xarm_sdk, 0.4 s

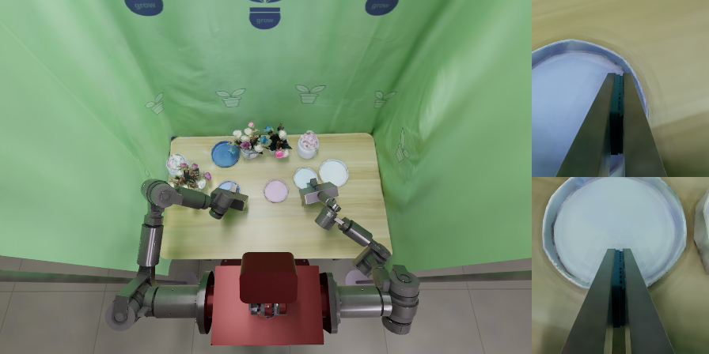R 479 -204 20, 56 15 -81, 26 -96 1, 0. L 450 137 20, 56 -15 -82, -27 -96 0, 0. Camera 38 14 1246, 37 -1 -93, 0 -100 1
right.set_servo_cartesian([479.4, -203.9, 19.6, 179.6, -35.4, 15.5])
right.set_gripper_position(0)
left.set_servo_cartesian([450.2, 137.3, 19.9, -179.8, -35.2, -15.6])
left.set_gripper_position(0)

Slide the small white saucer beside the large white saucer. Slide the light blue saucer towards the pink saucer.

right.set_servo_cartesian([464.7, -211.1, 19.5, 179.8, -35.0, 15.2])
left.set_servo_cartesian([452.0, 122.6, 20.0, -180.4, -34.8, -14.9])
